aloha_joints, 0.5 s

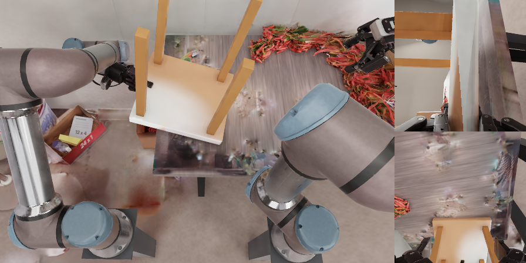R joints 44 -92 88 -65 -64 -131, 448 -407 361, 10 55 -83, -98 17 0, 88. L joints 91 -46 86 -67 -154 63, 540 214 82, -36 -91 -20, 3 20 -98, 34. Camera -109 -3 984, 45 2 -89, 2 -100 -1
[1.596, -0.802, 1.501, -1.175, -2.681, 1.098, 0.39, 0.762, -1.597, 1.538, -1.130, -1.110, -2.282, 1.00]

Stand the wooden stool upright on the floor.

[1.460, -1.205, 1.578, -1.570, -2.388, 0.325, 0.00, 0.762, -1.597, 1.538, -1.130, -1.110, -2.282, 1.00]
